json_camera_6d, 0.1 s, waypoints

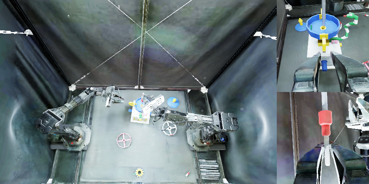R 34 29 966, -53 -40 75, -81 50 -30, 9. L -108 57 1077, 90 30 31, -12 87 -48, 17. Camera 1236, 3 -46 -89
{"right": {"position": [0.034, 0.029, 0.966], "rotation": [0.256, 0.766, 0.590, -0.812, 0.502, -0.299], "gripper": 0.009}, "left": {"position": [-0.108, 0.057, 1.077], "rotation": [0.412, -0.391, -0.823, -0.124, 0.871, -0.476], "gripper": 0.017}}

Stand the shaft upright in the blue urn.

{"right": {"position": [0.034, 0.034, 0.978], "rotation": [0.255, 0.770, 0.585, -0.815, 0.497, -0.298], "gripper": 0.000}, "left": {"position": [-0.107, 0.058, 1.076], "rotation": [0.413, -0.386, -0.825, -0.124, 0.873, -0.471], "gripper": 0.016}}
